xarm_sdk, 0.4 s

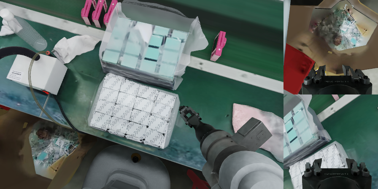R 379 -111 190, 41 23 -88, -39 -83 -40, 62. L 52 552 14, 6 34 -94, -93 -33 -17, 44. Camera 276 2 755, 21 7 -98, 31 -95 -1
right.set_servo_cartesian([378.8, -111.1, 189.8, -155.6, -14.2, -31.7])
right.set_gripper_position(520)
left.set_servo_cartesian([52.2, 552.4, 14.1, -169.5, 17.2, -67.5])
left.set_gripper_position(364)

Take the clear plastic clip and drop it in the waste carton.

right.set_servo_cartesian([378.7, -111.2, 189.7, -155.6, -14.1, -31.8])
right.set_gripper_position(525)
left.set_servo_cartesian([53.5, 550.9, 14.2, -169.4, 16.8, -67.7])
left.set_gripper_position(372)
